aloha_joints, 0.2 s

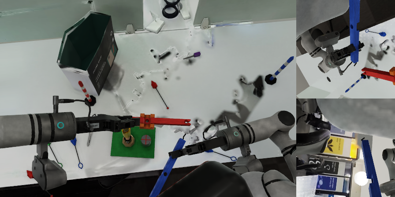R joints -27 117 -84 -95 120 98 -201, 180 -72 322, 30 94 15, -20 -9 98, 14. L joints -68 -64 126 70 32 78 16, 292 -16 418, -27 -81 -53, 64 26 -72, 28. Camera 124 49 1017, 30 -20 -93, -57 -82 0
[-1.195, -1.113, 2.198, 1.218, 0.557, 1.362, 0.271, 0.44, -0.470, 2.034, -1.466, -1.659, 2.093, 1.703, -3.510, 0.21]

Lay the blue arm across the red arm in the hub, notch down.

[-1.142, -1.169, 2.197, 1.150, 0.539, 1.443, 0.284, 0.45, -0.547, 2.068, -1.573, -1.501, 2.107, 1.677, -3.713, 0.00]
